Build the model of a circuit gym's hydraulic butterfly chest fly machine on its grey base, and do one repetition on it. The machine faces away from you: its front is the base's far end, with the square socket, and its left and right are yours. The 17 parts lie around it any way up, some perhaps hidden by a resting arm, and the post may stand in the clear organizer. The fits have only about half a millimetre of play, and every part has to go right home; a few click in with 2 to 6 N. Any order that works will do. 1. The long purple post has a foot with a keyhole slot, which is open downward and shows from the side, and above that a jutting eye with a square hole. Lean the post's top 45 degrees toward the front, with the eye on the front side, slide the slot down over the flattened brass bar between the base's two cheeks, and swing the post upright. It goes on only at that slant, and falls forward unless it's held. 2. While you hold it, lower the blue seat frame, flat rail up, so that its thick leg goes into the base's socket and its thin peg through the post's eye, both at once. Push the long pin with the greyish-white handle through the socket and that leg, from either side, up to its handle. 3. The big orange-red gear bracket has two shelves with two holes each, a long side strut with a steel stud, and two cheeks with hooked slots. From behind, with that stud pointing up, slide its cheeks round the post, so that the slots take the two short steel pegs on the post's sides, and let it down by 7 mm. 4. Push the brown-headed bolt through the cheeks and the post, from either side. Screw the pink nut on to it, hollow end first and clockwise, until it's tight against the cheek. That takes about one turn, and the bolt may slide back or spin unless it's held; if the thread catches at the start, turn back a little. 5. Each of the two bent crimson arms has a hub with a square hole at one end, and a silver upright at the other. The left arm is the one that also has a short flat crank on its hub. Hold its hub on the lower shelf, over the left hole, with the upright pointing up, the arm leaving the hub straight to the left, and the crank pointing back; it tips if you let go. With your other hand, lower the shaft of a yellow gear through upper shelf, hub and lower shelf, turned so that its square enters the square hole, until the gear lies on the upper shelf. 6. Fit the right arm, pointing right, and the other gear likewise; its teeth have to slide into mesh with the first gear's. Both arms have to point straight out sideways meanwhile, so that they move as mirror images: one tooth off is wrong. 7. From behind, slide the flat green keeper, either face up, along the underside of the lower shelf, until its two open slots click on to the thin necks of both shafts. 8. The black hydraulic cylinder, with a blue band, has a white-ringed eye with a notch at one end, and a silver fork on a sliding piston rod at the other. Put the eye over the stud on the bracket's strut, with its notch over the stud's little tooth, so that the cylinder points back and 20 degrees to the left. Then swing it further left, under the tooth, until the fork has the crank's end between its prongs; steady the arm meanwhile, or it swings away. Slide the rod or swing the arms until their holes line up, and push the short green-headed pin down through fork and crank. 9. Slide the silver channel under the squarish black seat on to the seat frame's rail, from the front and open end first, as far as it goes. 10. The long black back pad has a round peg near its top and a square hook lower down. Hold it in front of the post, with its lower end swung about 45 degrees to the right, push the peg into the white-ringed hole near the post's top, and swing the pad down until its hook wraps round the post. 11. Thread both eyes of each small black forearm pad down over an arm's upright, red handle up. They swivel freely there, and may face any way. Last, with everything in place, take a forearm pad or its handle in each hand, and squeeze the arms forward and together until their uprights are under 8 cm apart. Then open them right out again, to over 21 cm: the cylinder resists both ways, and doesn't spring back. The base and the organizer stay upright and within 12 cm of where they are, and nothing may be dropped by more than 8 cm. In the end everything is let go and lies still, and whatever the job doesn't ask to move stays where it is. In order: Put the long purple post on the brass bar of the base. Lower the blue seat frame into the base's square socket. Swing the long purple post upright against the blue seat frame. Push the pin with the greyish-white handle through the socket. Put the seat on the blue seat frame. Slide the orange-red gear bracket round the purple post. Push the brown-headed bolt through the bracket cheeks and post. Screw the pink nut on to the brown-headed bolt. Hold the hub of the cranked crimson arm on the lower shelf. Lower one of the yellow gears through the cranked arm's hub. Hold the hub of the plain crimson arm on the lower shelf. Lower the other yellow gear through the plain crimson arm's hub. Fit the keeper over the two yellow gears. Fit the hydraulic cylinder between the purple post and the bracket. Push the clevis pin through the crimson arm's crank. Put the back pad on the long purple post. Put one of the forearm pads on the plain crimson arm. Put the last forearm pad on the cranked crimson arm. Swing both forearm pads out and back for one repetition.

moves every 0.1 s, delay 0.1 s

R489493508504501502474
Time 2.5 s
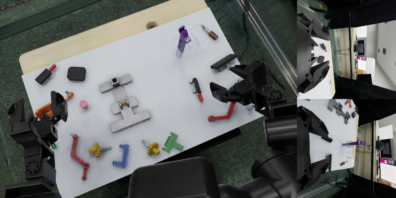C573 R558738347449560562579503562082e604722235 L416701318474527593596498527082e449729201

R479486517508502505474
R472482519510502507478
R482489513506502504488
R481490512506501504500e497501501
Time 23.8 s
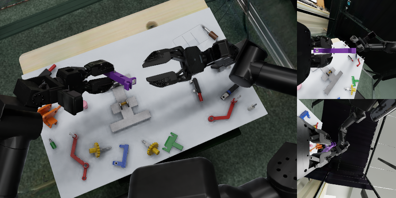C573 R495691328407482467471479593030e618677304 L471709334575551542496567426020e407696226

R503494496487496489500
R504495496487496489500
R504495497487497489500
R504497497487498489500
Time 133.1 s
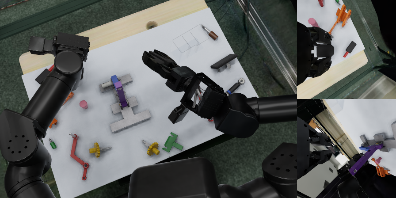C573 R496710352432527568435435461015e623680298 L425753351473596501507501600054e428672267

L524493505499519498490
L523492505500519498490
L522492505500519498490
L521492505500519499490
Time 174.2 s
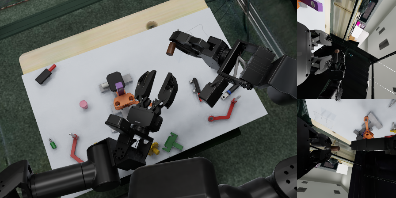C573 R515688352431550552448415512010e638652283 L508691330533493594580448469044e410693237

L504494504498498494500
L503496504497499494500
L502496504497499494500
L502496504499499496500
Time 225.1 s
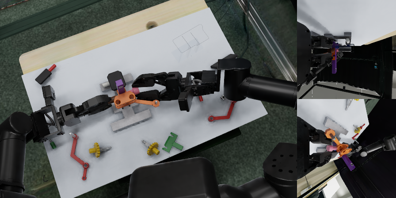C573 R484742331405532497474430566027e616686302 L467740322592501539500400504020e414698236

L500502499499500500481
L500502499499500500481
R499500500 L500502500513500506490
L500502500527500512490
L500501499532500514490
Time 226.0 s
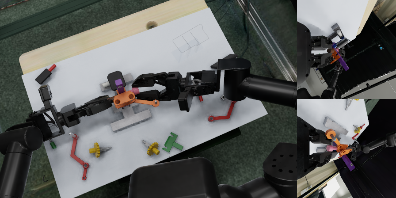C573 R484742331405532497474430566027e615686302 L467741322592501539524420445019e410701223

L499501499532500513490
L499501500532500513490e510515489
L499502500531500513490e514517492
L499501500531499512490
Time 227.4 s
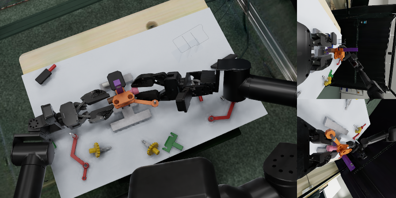C573 R484741331407536499472430566027e616685302 L467741321592500539539494408034e417710218

L500501500487500494500
L500502500487500494500
L500502500487500494500
L501502500487500494500
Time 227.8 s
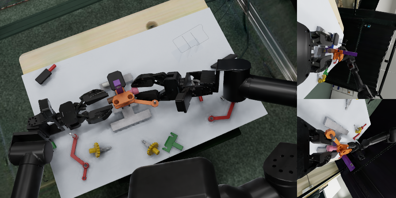C573 R484741331407536499472430565027e616684302 L466741322592498539538477410039e416709218

L501502500476501490500
L501502500464501486500
L500500501461501485500
L500500501462501485500
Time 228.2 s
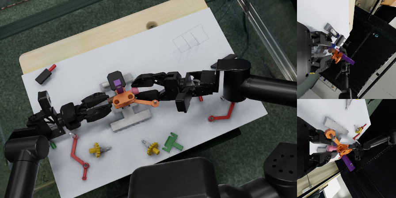C573 R484741331407536499472430565027e616684302 L466741321592497539528435429039e413706220

L500501501462501485500
L501501501461502485500
L501501502461502485500e512496532
L501500502461501485500e516495536
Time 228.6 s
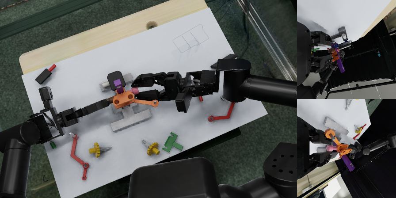C573 R484741331407536499472429565027e616684302 L466742321592498539507403477039e413702229

L501498503478500491460
L499498503495500498460
L501501500500500500471
L502502499499500500481
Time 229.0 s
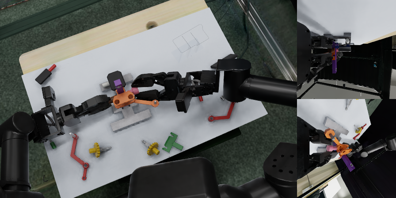C573 R484741331407536499472429565027e616684302 L466741322592498539496400502019e417701237

L501502499499501500481
L501502499499501501481
L502502499513500507490
L502502499527499512490
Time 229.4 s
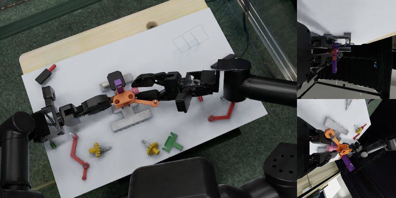C573 R484741331407536499472429565027e617684302 L466741322592498539498400499019e416701236

L502502498532499513490
L502502498532500513490
L502502498532500513490
L501502498532499513490
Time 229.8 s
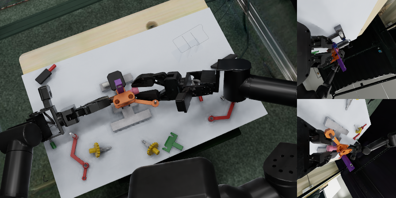C573 R484741331407536499472429565027e617684302 L466741322592497539517413454019e414705225

R499500499 L501502498531499513490
L501502499531499513490
L501503499531499513490e512515490
L501503499531499512490e515516493
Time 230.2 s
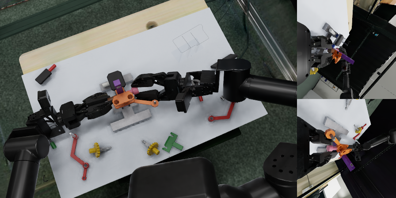C573 R484741331407536499472429565027e616684302 L466740322592498539532449420019e415708219

L501503500531499512490
L501503500531499512490
L501503500518499507490
L500502500504499501490
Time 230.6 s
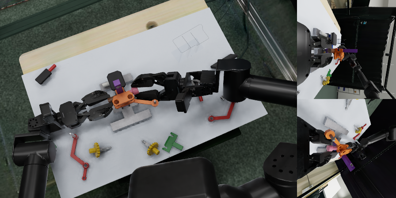C573 R484741331407536499472429565027e616684302 L466740322592497538538494408019e421713219

L500502500
L501502500
L501502500
L500502500
L500502500
L501502500
L501502500
L500502500
L500502500
L501502500
L501502500
R500500501 L500502500499500500521
R500500501500499500490 L500502500499500500521
L500502500494499498517
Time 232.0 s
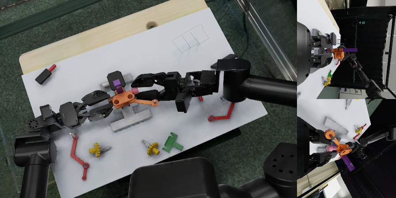C573 R484741331407536499472429565027e616684302 L466740322592496539539496408021e421714219

L500502501488499496508
L501503499486500495500
L501502499486500495500
L500501500486500495500
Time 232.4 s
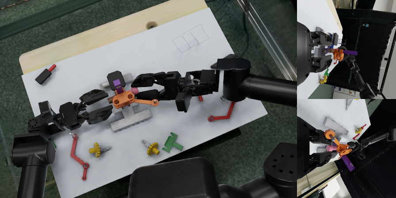C573 R484741331407536498471429565027e616684302 L466741321592497540538480410039e419712217

L500501500486500495500
L501502500475500490500
L502502500465501486500
L501500500462501485500
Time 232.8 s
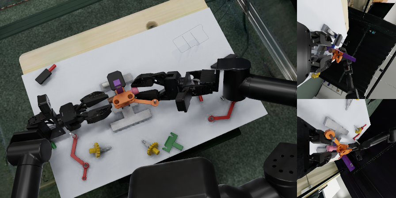C573 R484741331407536498471429565027e616684302 L466741321591497541533447422039e416710217

L501500501462501485500
L500501501461501484500
L501501501461501484500
L501500501462501485500e510495532
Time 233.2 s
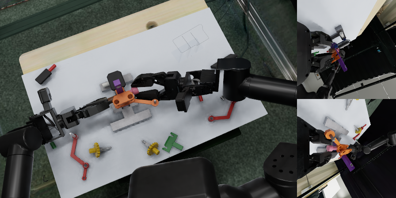C573 R484741331407536498471429565027e616684302 L466741321591498541514408464039e415706225

L500500502462501484500e513493538
L500497504479500490460
L500498503495500498460
L501501499499501500471
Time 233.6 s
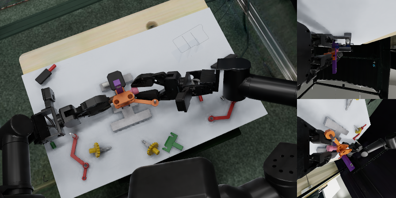C573 R484741331407536498471429565027e616684302 L466741322591498541497400503024e418703235

L502501499499501500481
L502501499499501500481
L502501499499501500481
L502501499511500505490
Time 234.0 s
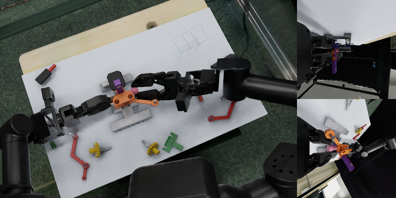C573 R484741331407536498471429565027e616684302 L466741322591498541497400503019e417703235

R499500500 L503501499524500510490
L503501498528500512490
L503501498528500512490
L503501498528500512490
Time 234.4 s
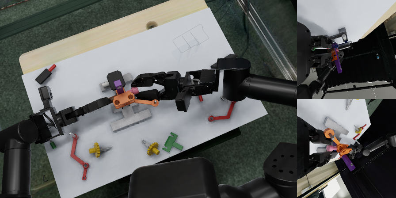C573 R484741331407536498471429565027e616684302 L466741322591498541511405471020e416705227

L503502498528500512490
L503502499528500512490
L503502499527499512490
L503503498527499512490
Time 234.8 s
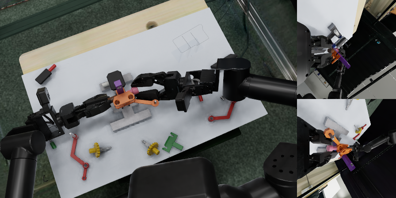C573 R484741331407536498471429565027e616684302 L466740322591498541527430434020e416708220

L503504498527500511490e512513491
L503505498515500506490e510510496
L503505499
L503505499
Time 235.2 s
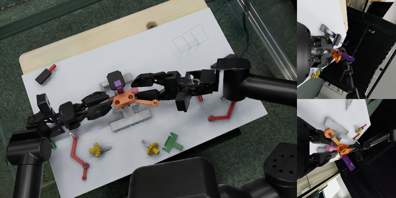C573 R484741331407536498471429565027e616684302 L466740322591497541535456417020e418712217

L503505499
L503505499
L503505499
L503504499
L503504499
L503504499
L503504499
L503504499
L503504499
L503504499
R500500500500500500514 L501502499499500500514
R500500501500500500511 L500500500500500500511
R500500501500500500509 L500500500500500500508
R502501499 L499498500
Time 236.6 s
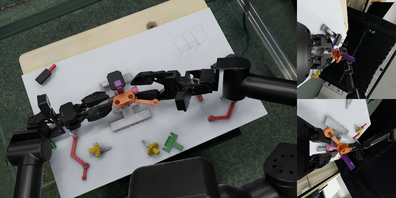C573 R483741332407536499472429565035e616684302 L466740322591497541535456418027e418712216

R509499498 L494498498
R515497497 L489499497
R515497497 L488499497
R511497497 L490498498
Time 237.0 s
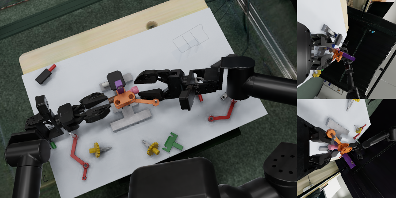C573 R486740332407536499472429565037e618683301 L465741321592497540535455417029e418711216

R509499496 L491498499
R508501495 L492498500
R507501495 L493498500
R507501494 L493497500
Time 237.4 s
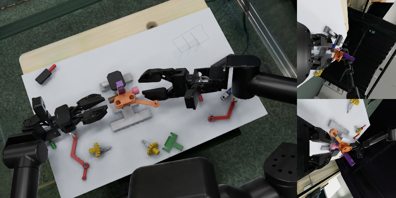C573 R490738333407536499472429564037e620680300 L462741319591497540535455418029e417711215

R507501494 L493498500
R507501495 L493498500
R505502495 L494497500
R503503495 L496497501
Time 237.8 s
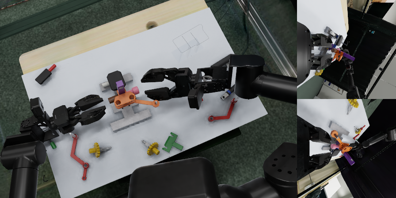C573 R492737333407536499472429565037e622679299 L460741319591497540535455418029e417711215

R501503495 L497497501
R501504495 L498498501
R501504495 L498498501
R501504495 L498498501
R501504495 L498498501
R501503495 L498498501
R501503496 L498498501
R501502497 L499498501
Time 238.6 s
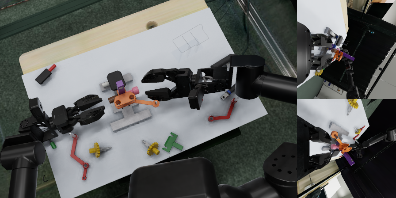C573 R493737332407536499472429565037e622679299 L460741319591497541535455418029e417710215

R501502497
R501502498
R501502498
R501502498
R501503498
R501503498
R501502498
R501502499
R501502499
R515502504 L498488503
R529502510 L497476507
R532505514 L496473508
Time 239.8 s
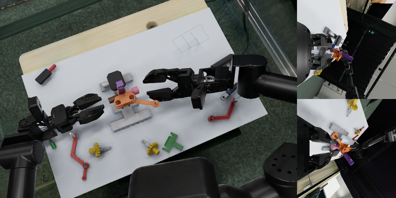C573 R496736333406535498472429564037e623678299 L459737320591497541535455418029e415709215

R528504511 L485483498503503504500
R526503510 L473491488505506508500
R527504511 L466494487506506510500
R517504506 L480497493504503506500
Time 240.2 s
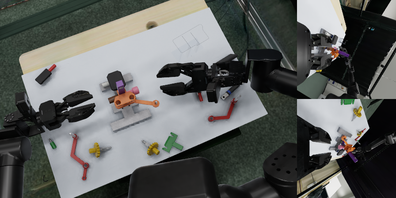C573 R506737337406535498472429564037e626675297 L453731318593500536533460414029e412705215

R509504503 L482497492504504506500
R505502500 L475496485505507508500
R506502501 L470495486505506510500
R505502500 L471496485506506510500
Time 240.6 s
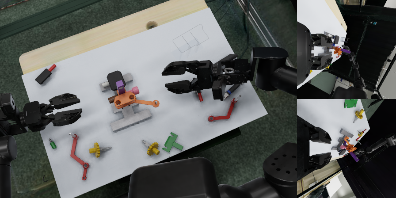C573 R510737339407536498472429564037e627674296 L442728313595509528530472409029e408701216

R503503499 L471496483507507510500
R502503499 L475497486505506509500
R502502499 L475497485505507510500
R501502499 L473497481506509511500
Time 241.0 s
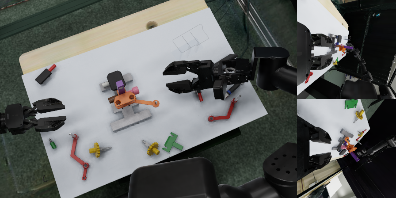C573 R511737340407536499472429565037e627674296 L431726306596521520524483404029e405696217

R501502499 L479498486505506508500
R501502499 L480500485505507509500
R501502499 L476501479506510512500e484468501
R501502499 L482500486504506509500
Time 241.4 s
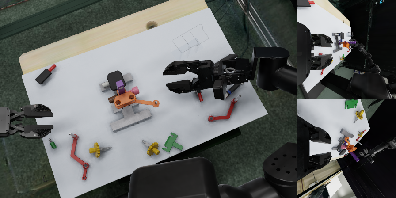C573 R511737340407536499472429565037e627674296 L422725298594532511513495401029e402690218

R501502499 L484503485503507509500
R501501499 L483504479505511512500
L479505476505512515500
L483506476505512514500
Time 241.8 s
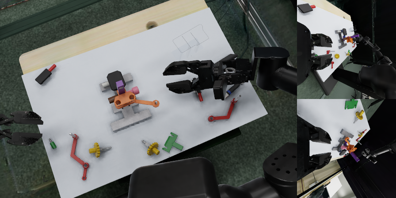C573 R511737340407536498472429565037e627674296 L415725291589546503501504400029e396678218

L489509477505513514500
L492510478505513514500
L499513481504513513500
L502514483504513513500
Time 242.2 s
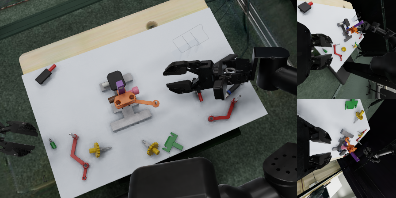C573 R511737340407536498472429565037e627674296 L410729282577563492481510402029e394671216

L510518485503515513500
L515520486503515513500
L522522490502514512500e498490499
L523523493501512510500e499491503
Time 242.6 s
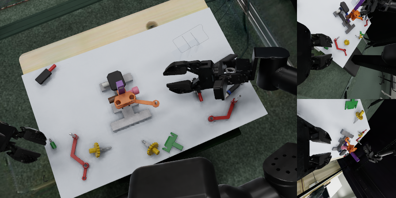C573 R511738340407536498471429565037e627674296 L414735277563576482462509408029e393669214

L519519494500510508500
L517515497499507506500
L516513500499506504500
L515511500500505503500
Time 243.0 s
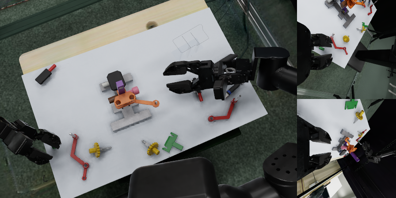C573 R511737340407536498471429565037e627674296 L423744276549583475449505414029e393667215

L512510499499504503500
L509509498499503502500
L508507499499503502500
L506506498
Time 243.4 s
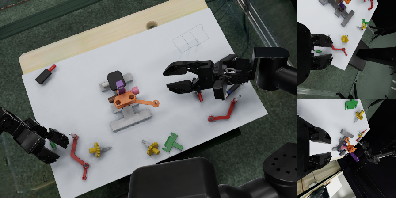C573 R511737340407536498471429565037e627674296 L427747277545585473445503417029e394668217

L506506499500502501500
L503505499
L504505498e500495505
L505505498499502501500e500495506
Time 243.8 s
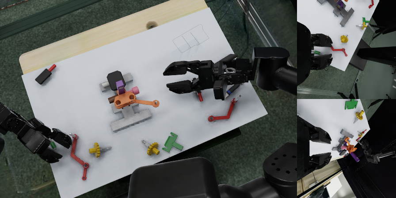C573 R511737340407536498471429565037e627674296 L429748277543586472443502418029e394668218

L504504498499503502500
L503503499
L501502499
hold
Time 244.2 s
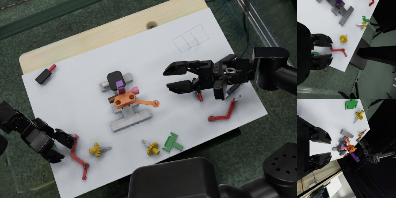C573 R511737340407536498471429565037e627674296 L430749277542586471442501419029e394667219

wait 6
L504508497
L507514495500499500500
L508515493
L506512494
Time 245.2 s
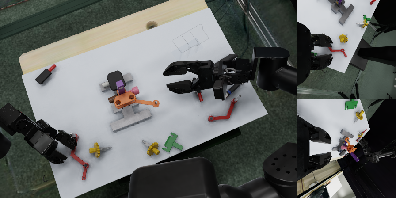C573 R511737340407536498471429565037e627674296 L432752276542586471442501419029e394667219

L504507496
L504506496
L504507497
L503507496
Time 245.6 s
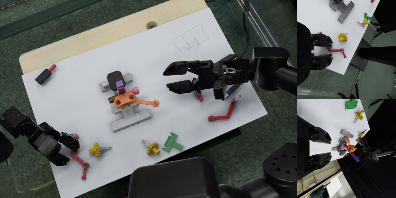C573 R511737340407536498471429565037e627674296 L433756275542586471442501418029e394669219

L504506497
L504506497
L504507497
L503505497
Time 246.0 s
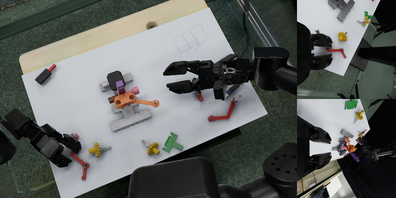C573 R511737340407536498471429565037e627674296 L434758274542586471442501418029e394669219

L502502498500500500470
L501500499500500500470
L500500499500499500480
L500500499500499500489
